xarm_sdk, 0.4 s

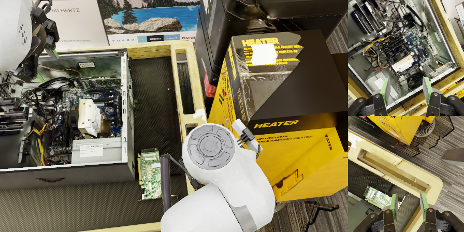R 278 -70 200, 16 -12 -98, -86 -50 -8, 43. L 520 285 363, 16 7 -98, 85 -52 10, 59. Camera 77 39 957, 43 -5 -90, -11 -99 0
right.set_servo_cartesian([277.8, -69.8, 199.7, -175.2, -10.5, -61.0])
right.set_gripper_position(414)
left.set_servo_cartesian([520.2, 285.0, 362.8, 174.3, -8.3, 59.2])
left.set_gripper_position(573)

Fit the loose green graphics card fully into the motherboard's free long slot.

right.set_servo_cartesian([270.5, -8.4, 151.7, -177.0, -4.6, -74.2])
right.set_gripper_position(371)
left.set_servo_cartesian([563.2, 271.7, 359.8, 177.3, -4.7, 71.7])
left.set_gripper_position(499)
